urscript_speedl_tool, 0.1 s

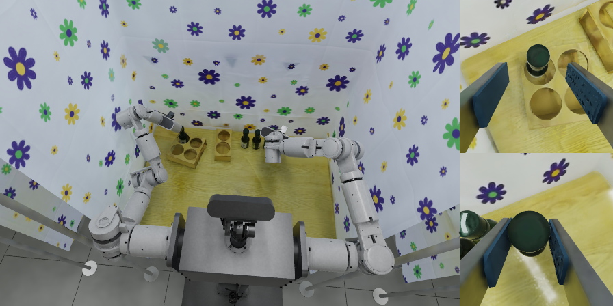R 267 1127 761, 31 78 54, 86 1 -51, 32. L -271 1102 807, 23 88 41, 87 0 -49, 55. Camera 1298, 0 86 51, 100 0 0

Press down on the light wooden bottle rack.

speedl(in_tool([0.029, -0.002, 0.124, -0.03, 0.04, 0.06]), a=5) # right
rq_move(210) # right
speedl(in_tool([0.001, 0.003, 0.002, 0.00, 0.00, 0.00]), a=5) # left
rq_move(105) # left
